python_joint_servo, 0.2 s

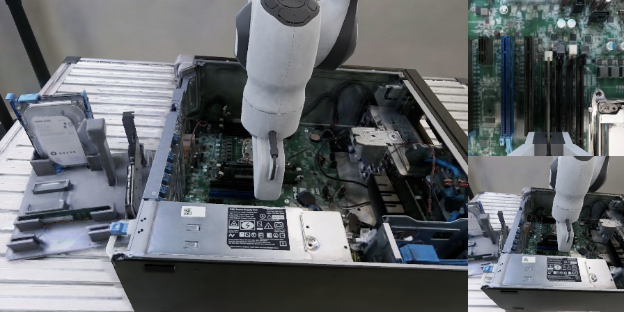R joints 23 18 3 -156 -10 174 139, 338 184 52, 0 0 -100, -85 -53 0, 2. Camera 697 333 458, -62 -36 -70, -55 83 6
arm.servo_j([0.406, 0.313, 0.051, -2.726, -0.177, 3.040, 2.426])
arm.gripper.move(0.002)

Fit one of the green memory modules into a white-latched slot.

arm.servo_j([0.409, 0.313, 0.049, -2.726, -0.178, 3.040, 2.426])
arm.gripper.move(0.000)
